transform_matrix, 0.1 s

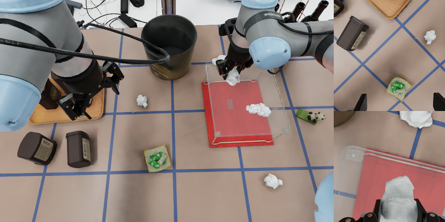R 627 -214 150, 1 0 -100, 26 -97 1, 47. L 424 173 336, 0 0 -100, 72 -70 0, 87. Camera 183 1 804, 42 3 -91, -1 -100 -4
right matrix: 0.967 0.255 0.005 0.627 0.255 -0.967 -0.005 -0.214 0.004 0.006 -1.000 0.150; gripper: 0.047
left matrix: 0.695 0.719 0.001 0.424 0.719 -0.695 -0.005 0.173 -0.003 0.004 -1.000 0.336; gripper: 0.087

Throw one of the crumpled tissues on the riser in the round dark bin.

right matrix: 0.967 0.255 0.005 0.627 0.255 -0.967 -0.005 -0.214 0.004 0.006 -1.000 0.159; gripper: 0.007
left gripper: 0.088
